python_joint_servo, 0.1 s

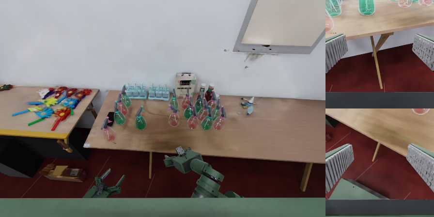R joints 103 -100 27 98 -15 -82 -144, 443 -55 226, 55 27 -79, 44 -90 0, 76. L joints -42 -98 106 -95 31 -17 -8, 391 255 104, 86 -34 -38, -37 -93 0, 85. Torso joints 368. Base. Camera 111 0 926, 69 0 -73, 0 -100 0
right.servo_j([1.803, -1.738, 0.480, 1.708, -0.266, -1.429, -2.508])
right.gripper.move(0.076)
left.servo_j([-0.733, -1.709, 1.844, -1.666, 0.545, -0.291, -0.140])
left.gripper.move(0.085)
torso.move(0.368)
base.move(0.000, 0.000, 0.000)

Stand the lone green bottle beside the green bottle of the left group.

right.gripper.move(0.075)
base.move(0.009, -0.003, 0.004)
